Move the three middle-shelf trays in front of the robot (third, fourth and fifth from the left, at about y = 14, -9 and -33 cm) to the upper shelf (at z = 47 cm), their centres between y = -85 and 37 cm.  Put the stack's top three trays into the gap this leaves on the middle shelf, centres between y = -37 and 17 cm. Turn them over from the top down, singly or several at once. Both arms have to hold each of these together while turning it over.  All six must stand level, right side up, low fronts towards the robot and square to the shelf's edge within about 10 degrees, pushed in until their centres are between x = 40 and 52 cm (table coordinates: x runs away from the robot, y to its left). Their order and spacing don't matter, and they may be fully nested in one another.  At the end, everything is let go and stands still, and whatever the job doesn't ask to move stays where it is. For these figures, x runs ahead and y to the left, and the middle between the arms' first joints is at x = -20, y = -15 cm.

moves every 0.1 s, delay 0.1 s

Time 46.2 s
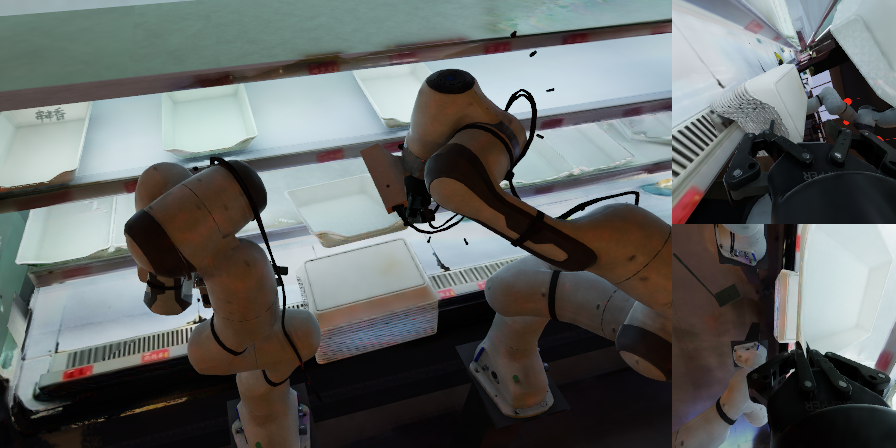C542 R536662430494598521469478592007e632649364 L470729452596525515529411465088e449618384

R500448496501501503493 L502508502486490489500
R498444501 L502509501485490489500
R498441503 L502510501484490488500
R498443504501501501493 L502509501485490488500
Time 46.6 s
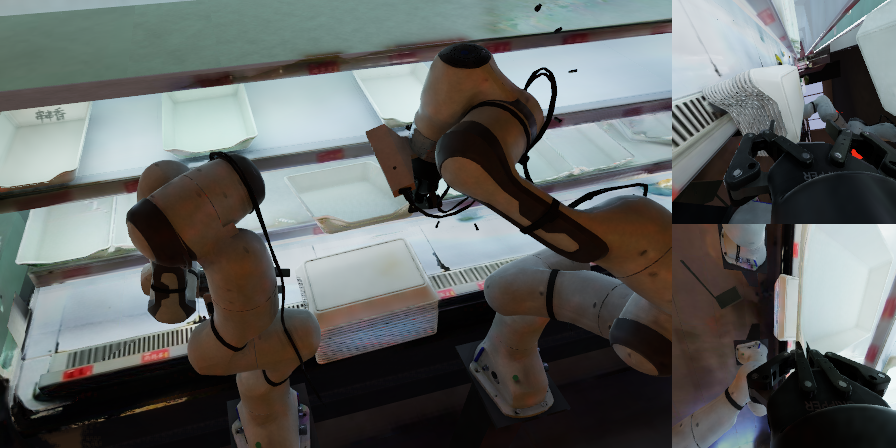C542 R537651428492597522470476592007e630647365 L472731450597519517522405480088e448618390

R496441508 L503511502486490489500
R495440510502501502493 L504512503486490490500
R496451509502501502493e479480516 L503509504489491492500
R494458516503501503493 L505509505491493493500
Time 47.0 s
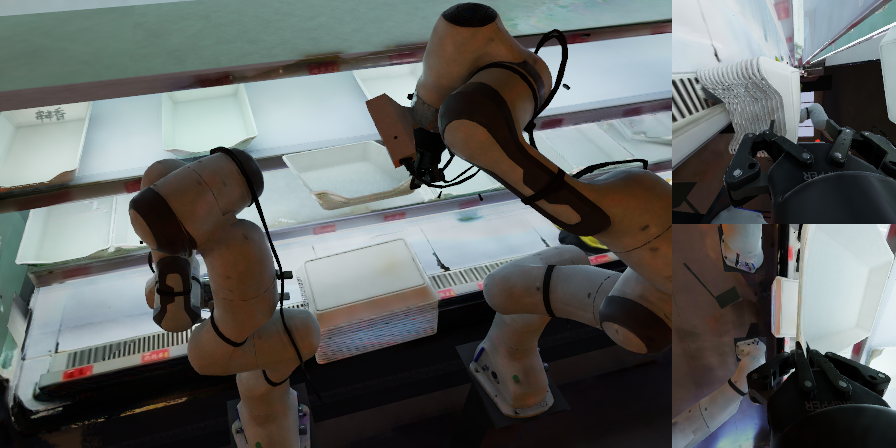C542 R536638431492597523471475592007e625640369 L475734449597513521514401494088e446619396

R493464523505501503493 L507508506494494494500
R491475534507501503493 L510509508496495496500
R488484542508500503493 L513510509497496497500
R488489537508498503493 L512509509498497498500
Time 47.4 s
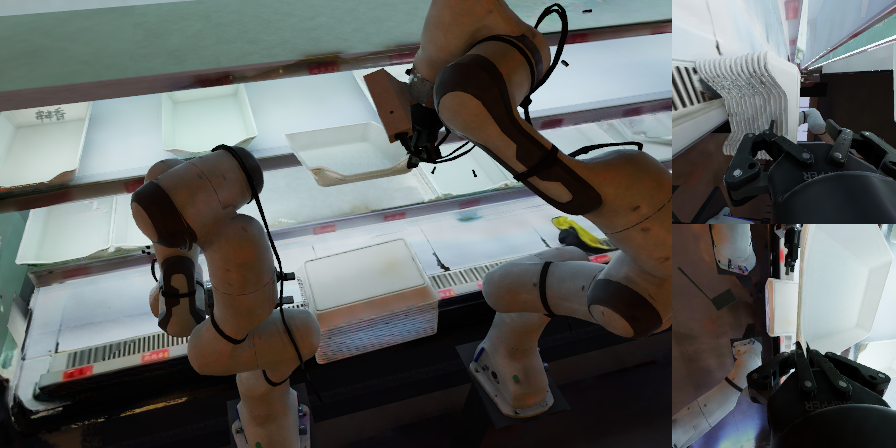C542 R535631437491596526474473593007e621636373 L477736449597510524510401500088e446620400

R487496539508498502493 L508508507499497499500
R487503540509498502493 L504507506
R487506540509498503493 L501507506500497500500
R487508543510498503493 L500507506500497500500
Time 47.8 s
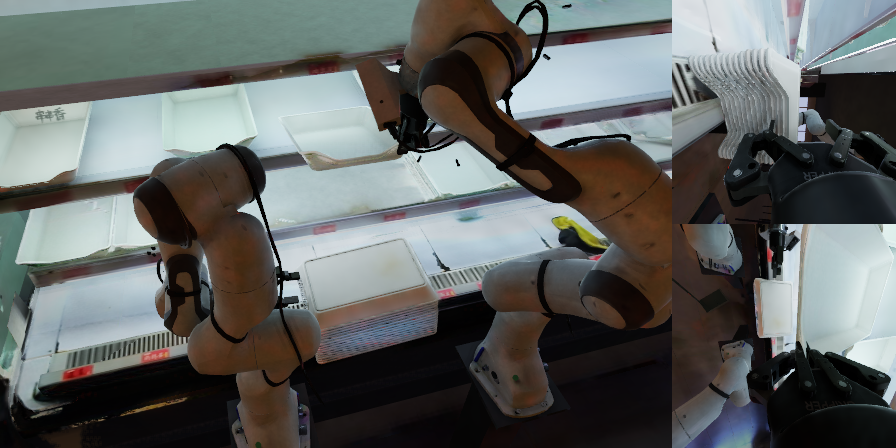C542 R531631448490595530475468591007e618635375 L479736450597509524509400502088e446620402

R488509545510498503493 L500507506500497500500
R489507543510498502493 L500507506500497500500
R489507544510498502493e487505493 L500507506500497500500
R488507545510498502493e485504495 L500507506500497500500
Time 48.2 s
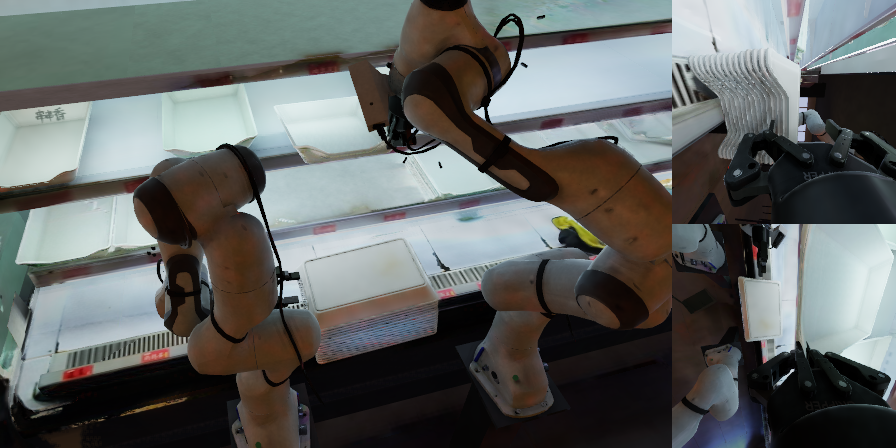C542 R527636461488593536476462589007e616634375 L479736450597509524509400502088e446621402

R488505543510498502493 L500507504
R488506544509499502493 L500506502
R487506545509499502493 L499504501
R488505543509498502493 L498501500
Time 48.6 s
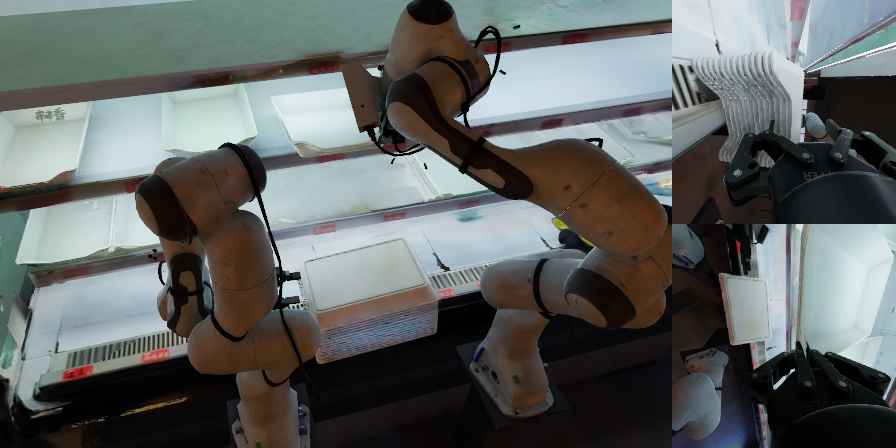C542 R523641473487590541477457587007e613634375 L480738451596509526508400503088e446621404

R487505544509498502493 L498499501
R487505545508498502493 L497498501
R488504542508498502493 L498498501
R487504543507498502493 L498498501
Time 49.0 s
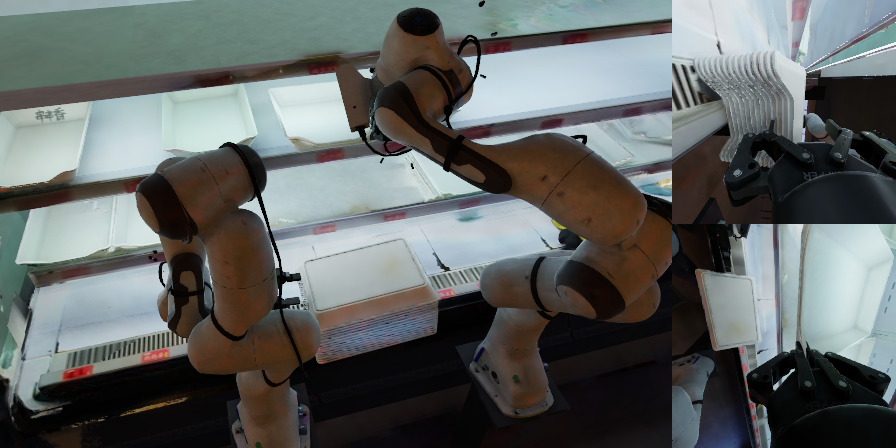C542 R520646485486588545478453585007e609632377 L480738451596509526508400502088e446621405

R487504544507498502493 L498498501
R487503542507498502493 L498498501
R486504544507498501493 L498498501
R486504545507498501493 L498498501
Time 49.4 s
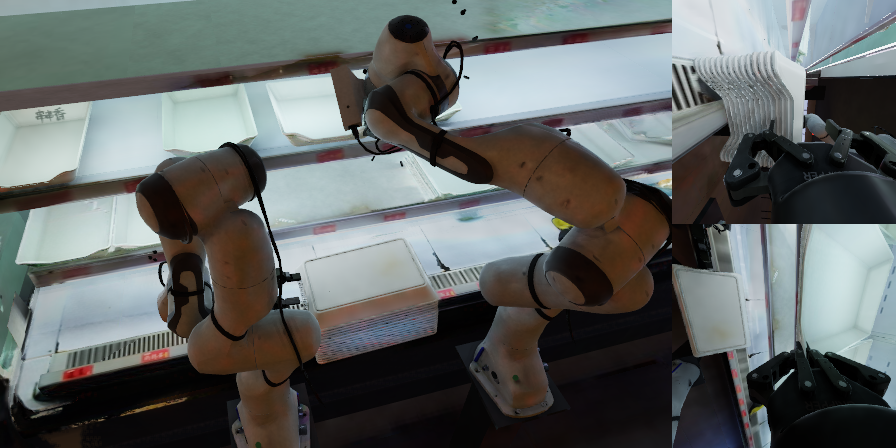C542 R516650498485586548478450584007e606629382 L480738451596509526509400502088e446621405

R486503543507498501493 L499498501
R485504544507498502493 L499498501
R486503542507498502493 L500498500
R486502538506498501493 L500498500
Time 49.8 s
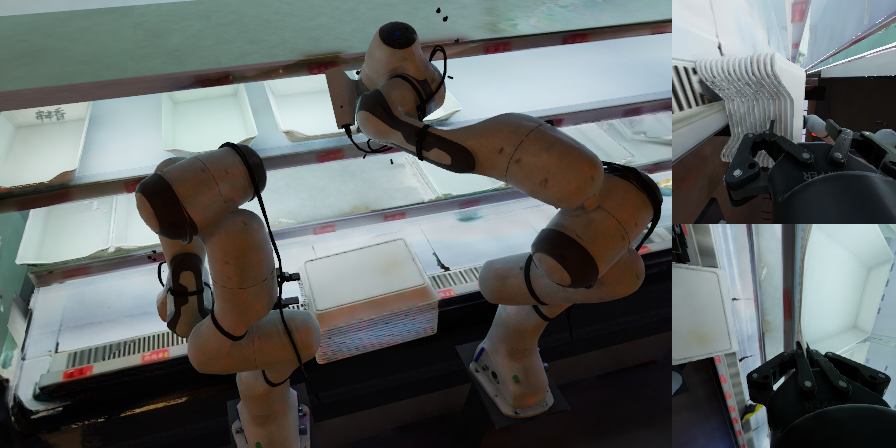C542 R513655510484585551479447582007e601626388 L479738451596509526509400502088e446621405

R490497526505498501493 L500498500
R491496520505498501493e489499507 L500498500
R491495516505498501493e490500505 L500498500
R491494514505498501493 L500498500
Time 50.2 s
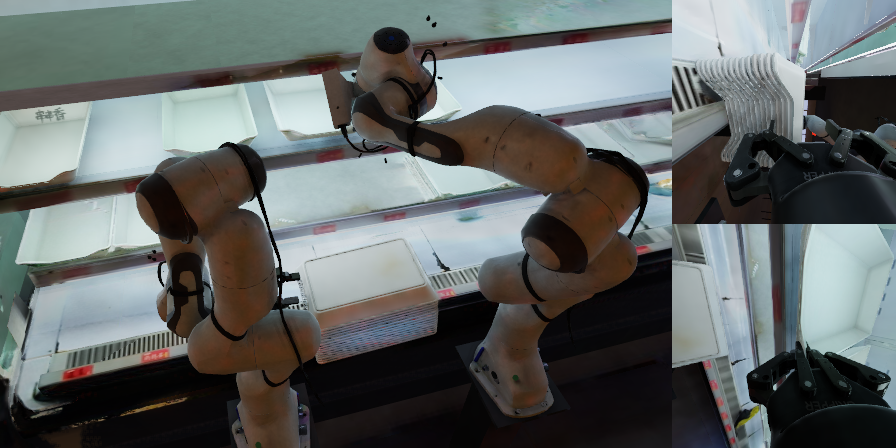C542 R511660518484584552479446581007e599624394 L479738451596509526509400502088e446621405

R492496511504498501493 L500498499
R493498509503498501493 L501498499
R494499508503498501493 L501498499
R494501507 L501498499
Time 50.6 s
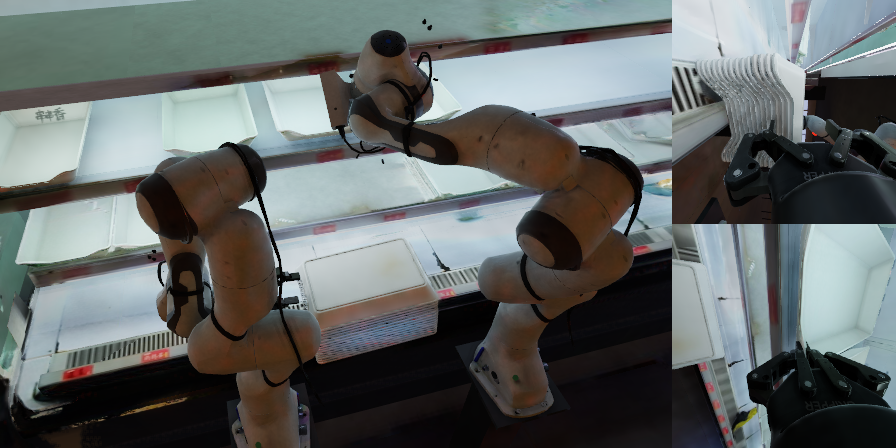C542 R510661521484584553479445581007e597624395 L479738452596509526509400502088e446621405

R495502507 L501498499
R496502507502499500494 L500498499
R496501506 L500498499
R497499505 L500498499
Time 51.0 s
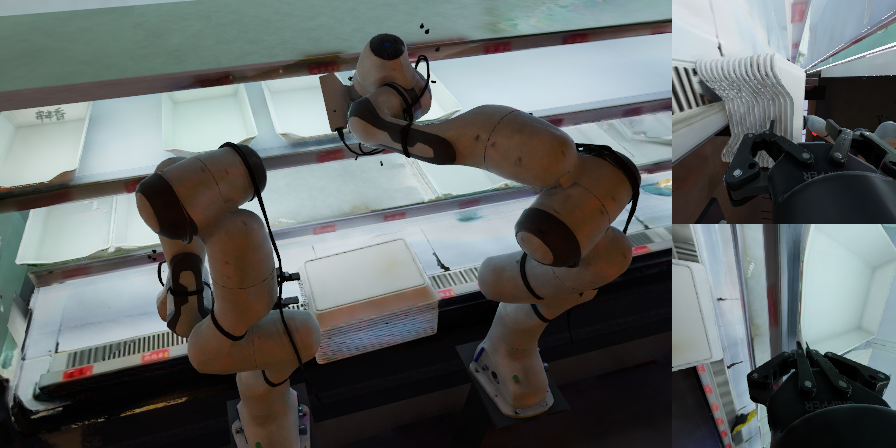C542 R509664522484584552479445581006e597623396 L479738451596509526509400502088e446621405

R497497504 L500498499
R498495503 L500498499
R498494503503499500495 L500498499
R498494502503499500495 L501498499
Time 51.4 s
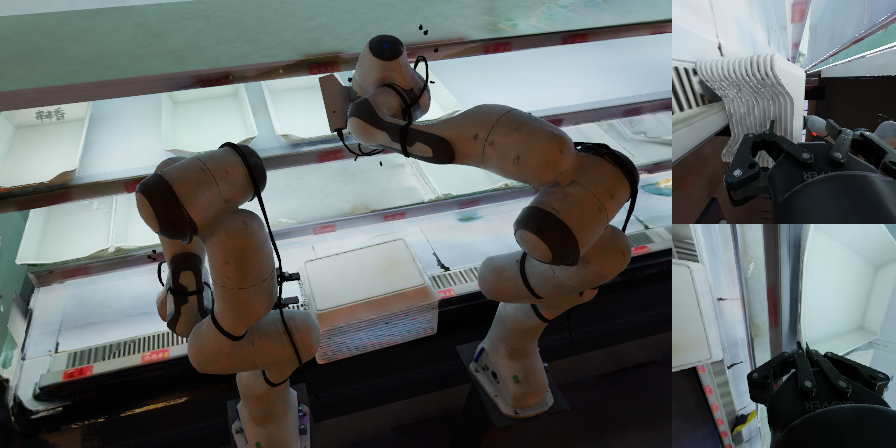C542 R509664522484584552478446581006e596623397 L479738452596509526509400502088e446621405

R498494502503499500495 L501498499
R498494502503499500495 L501498499
R498494502503499500495 L501498499
R498494502503499500495 L501498499
R498494502 L501498499
R498494502 L501498499
R499494502 L501498499
R500495502 L501498499
R501495501 L501498499
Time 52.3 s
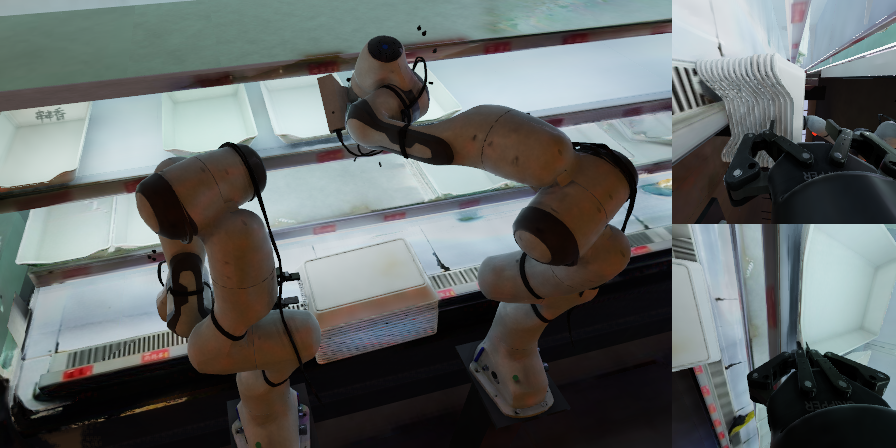C542 R508664523483583553478444580006e596623397 L479738452596509526509400502088e446621405

R501495501
R501495501
R501495501
R501495500
R501496500
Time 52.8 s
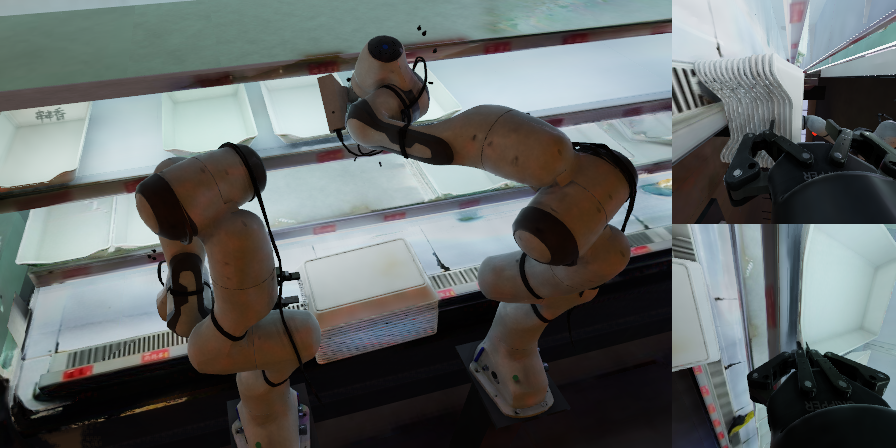C542 R508664523483583553478444580006e596623397 L479738452596509526509400501088e446621404

R501496500
R501497499
R501497499
R501497499
R501496499501500500514
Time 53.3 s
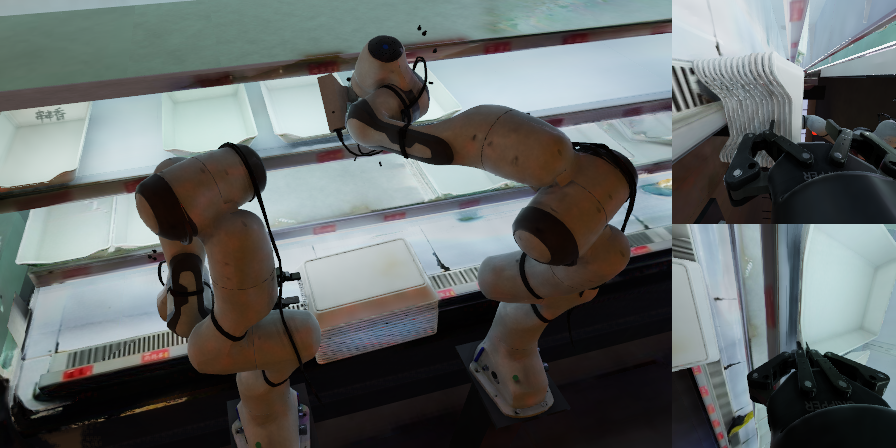C542 R508664523483583553478444580006e596623397 L479738451596509526509400501088e446621404

R501496499501500500508
R502494498500500500516
R505497494499501499505
R508496490498501498514
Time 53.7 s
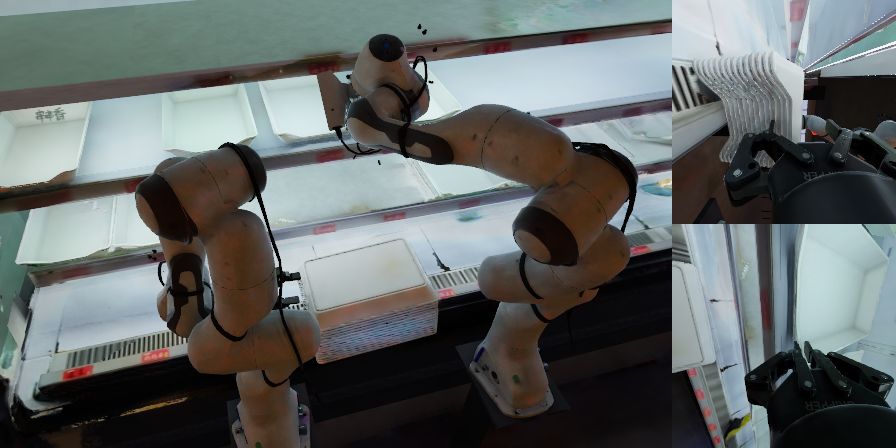C542 R506661524481581555478442578018e596623397 L479738451596509526509400502088e446621404

R510494485497501498507
R513487477497501497514
R516481469496501497508
R527489462491503500508
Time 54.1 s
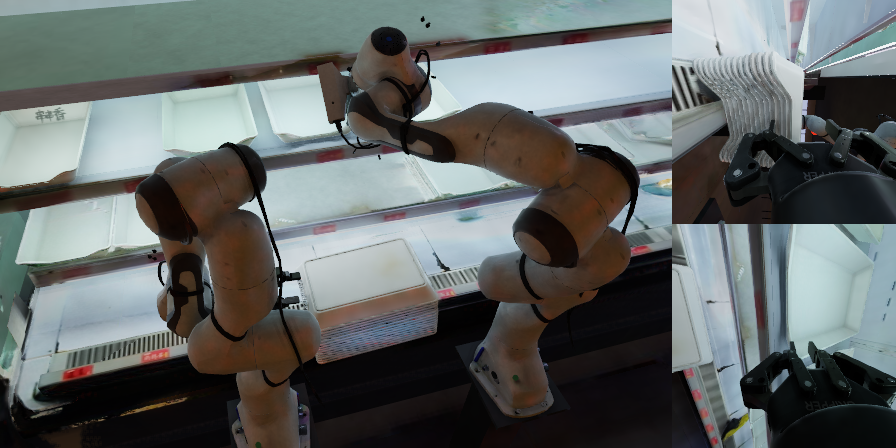C542 R507655524480579558479439577032e596624395 L479738451596509526509400502088e446621404

R538501458487505503500
R544512458483507506500
R548521458481507508500
R549526459480507509500
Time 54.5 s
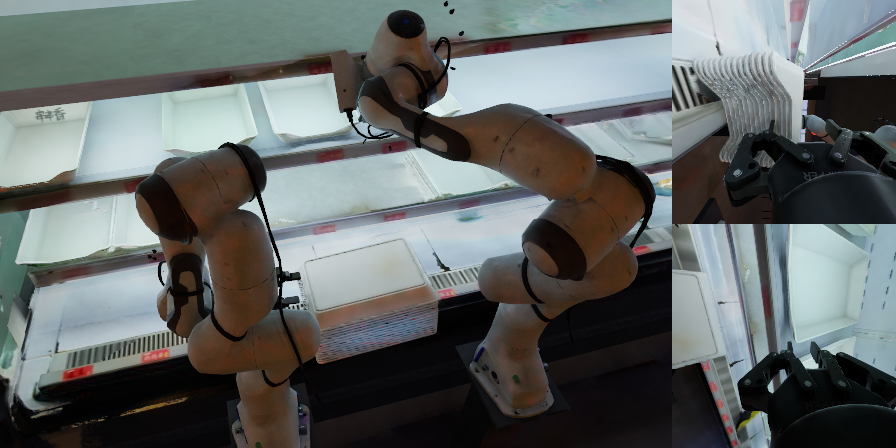C542 R515649517480582553486444582036e600625390 L479738451596509526509400502088e446621404

R544527460482506509500
R542533460480507510506
R541540460478507511506
R532539465481505509506
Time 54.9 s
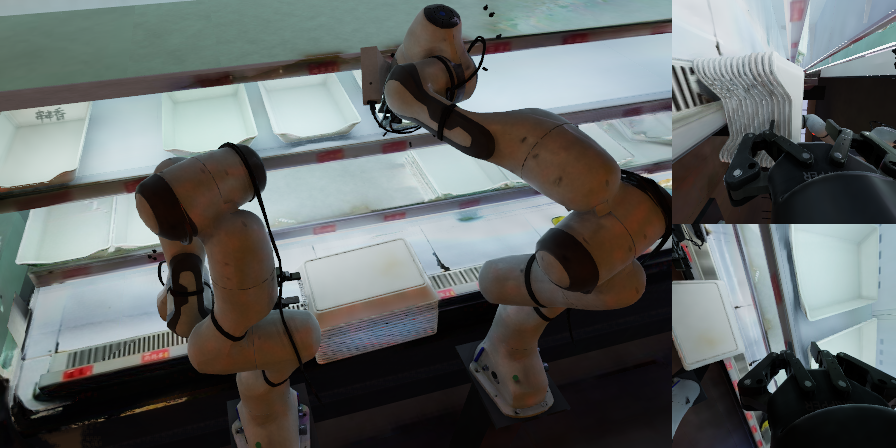C542 R528651511476587544498454589039e605628384 L479738451596509526509400502088e446621404

R530544467479506510508
R527548467478506511508
R520544470480505509507
R521545470479506510507
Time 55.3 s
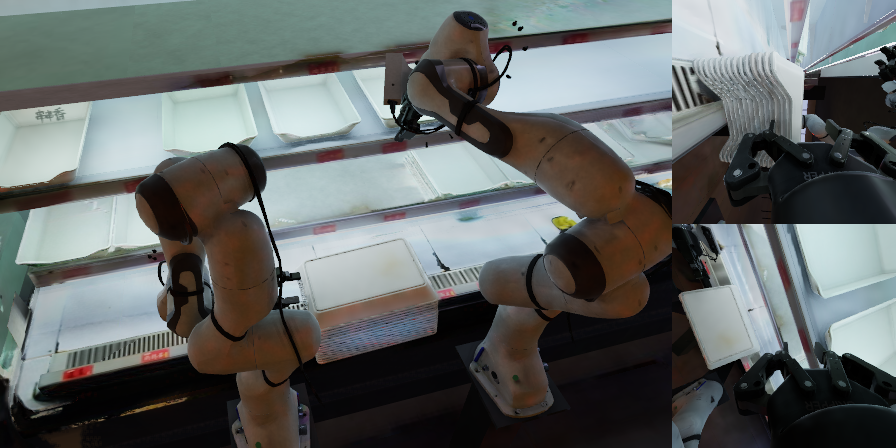C542 R538658508471590534509468594050e608629381 L479738451596509526509400502088e446621404

R522547468477506511507
R516541468480505510507
R519543467478506511508
R519545465477507512508
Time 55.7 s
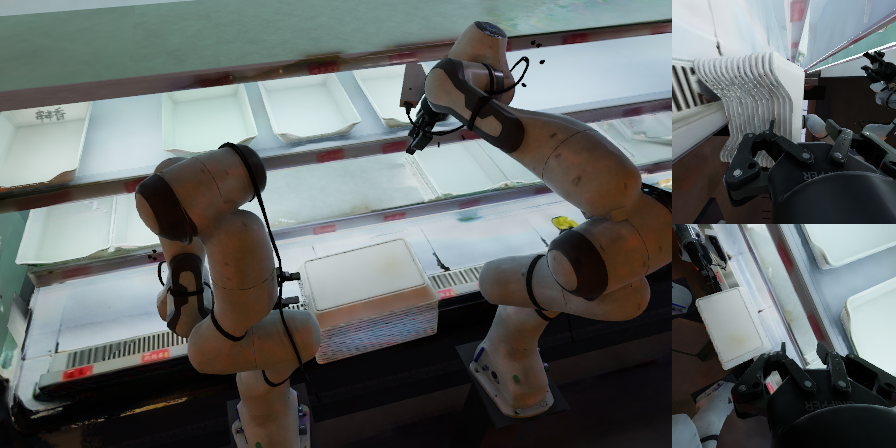C542 R545665507467591524517480597057e610630381 L479738451596509526509400502088e446621404

R514539466480505511507
R515541466479506512507
R516543464477507513507
R511536466480505511507
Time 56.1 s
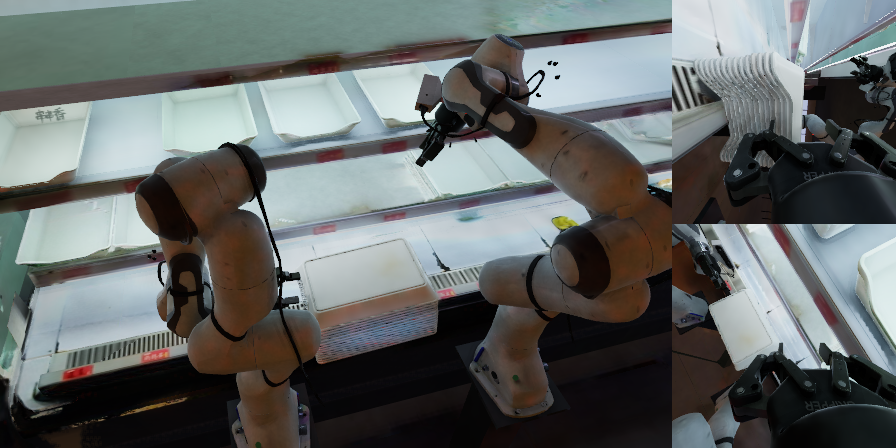C542 R553675505459590513526498597068e612630381 L479738451596509526509400502088e446621404

R511538466478506512506
R511539465477507513505
R512544463474508515510
R512546463472509516500
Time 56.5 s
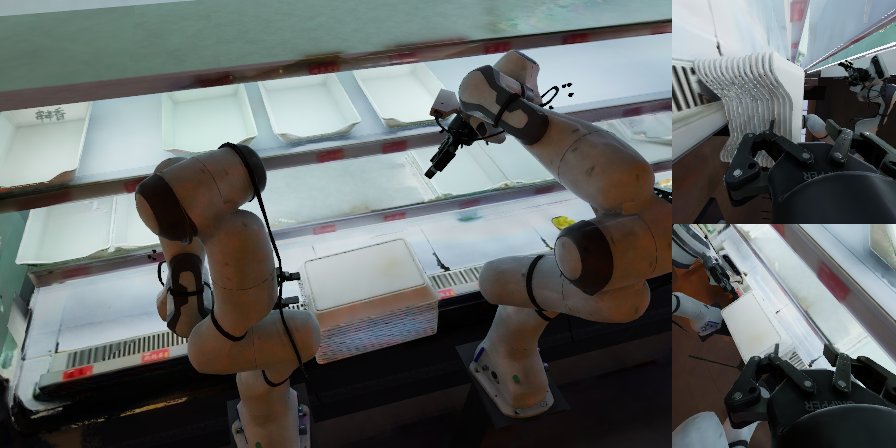C542 R559683501452587503533515593077e614630381 L479738451596509526509400502088e446621404

R509547463471509516508
R505545463471509517500
R500544465470508517505
R497543466470508517500
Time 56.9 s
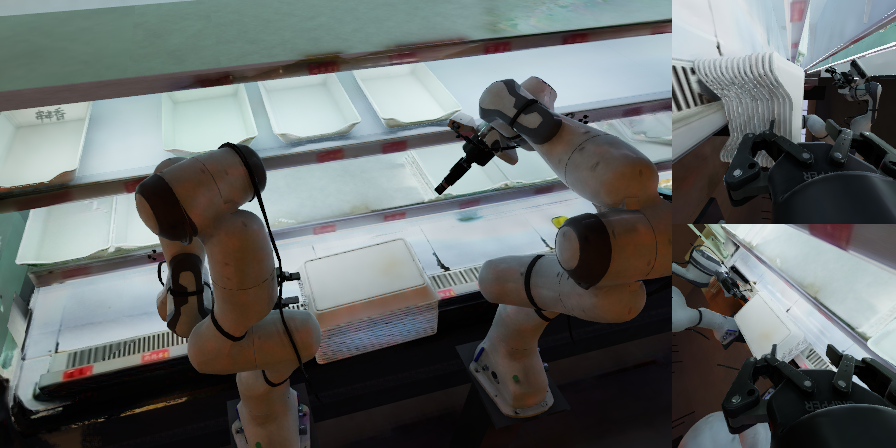C542 R566695496440580492539537584085e614629382 L479738451596509526509400502088e446621404

R493542467469508517500
R490541467469508517500
R487539466469508518500
R486538466469508518500
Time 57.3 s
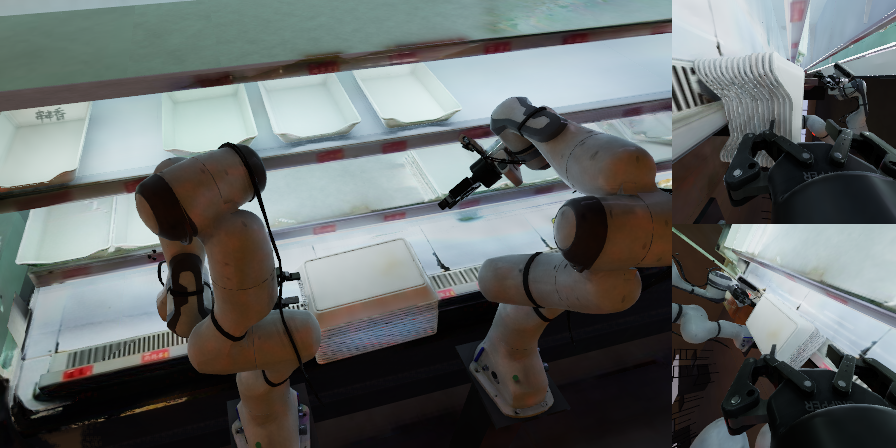C542 R568707491430569483541559570087e614626387 L479738451596509526509400502088e446621404

R485537466469508518500
R484535466469508519500
R484534466469508519500
R484533467470508520500
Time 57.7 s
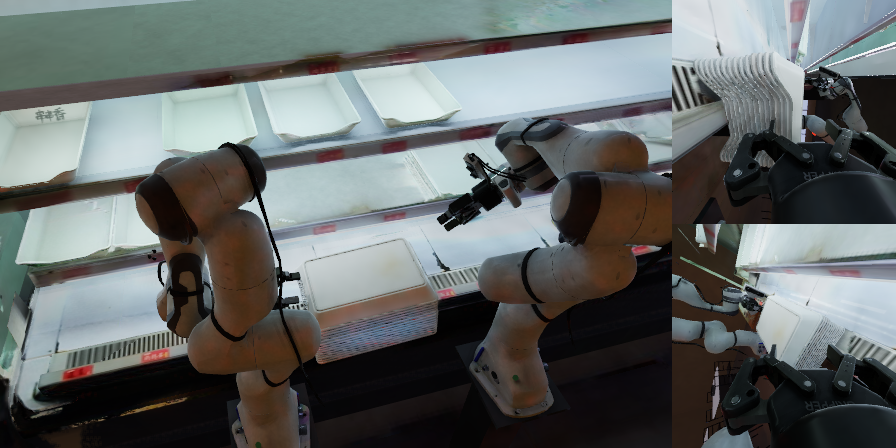C542 R567718485420555477539578550087e615622396 L479738451596509526509400502088e446621404

R484533468471508520500
R485531469472508520500
R486522474478505517500
R485517476480505516500
